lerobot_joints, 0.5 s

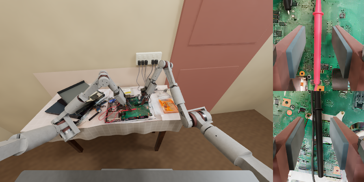R joints 161 -100 -97 -50 30 120 -79, 615 -39 51, -11 36 -92, 96 29 -1, 28. L joints -134 -87 141 -105 -48 103 9, 555 48 48, 7 -39 -92, -99 -17 -1, 30. Torso joints 355. Base. Head 0 39. Camera 110 0 579, 77 0 -64, 0 -100 0
{"right_j1.pos": 160.6, "right_j2.pos": -100.4, "right_j3.pos": -97.1, "right_j4.pos": -50.3, "right_j5.pos": 29.7, "right_j6.pos": 119.8, "right_j7.pos": -79.2, "right_grip.pos": 36, "left_j1.pos": -134.0, "left_j2.pos": -87.3, "left_j3.pos": 140.6, "left_j4.pos": -105.1, "left_j5.pos": -47.6, "left_j6.pos": 102.9, "left_j7.pos": 9.0, "left_grip.pos": 38, "t1.pos": 355.2, "forward.pos": 0.0, "left.pos": 0.0, "turn_left.pos": 0.0, "pan.pos": 0.0, "tilt.pos": 38.9}

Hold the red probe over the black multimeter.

{"right_j1.pos": 165.6, "right_j2.pos": -102.4, "right_j3.pos": -87.7, "right_j4.pos": -51.9, "right_j5.pos": 21.9, "right_j6.pos": 128.0, "right_j7.pos": -81.1, "right_grip.pos": 38, "left_j1.pos": -140.5, "left_j2.pos": -87.4, "left_j3.pos": 135.8, "left_j4.pos": -106.9, "left_j5.pos": -54.4, "left_j6.pos": 109.4, "left_j7.pos": 6.5, "left_grip.pos": 38, "t1.pos": 369.9, "forward.pos": 0.0, "left.pos": 0.0, "turn_left.pos": 0.0, "pan.pos": 0.0, "tilt.pos": 38.9}
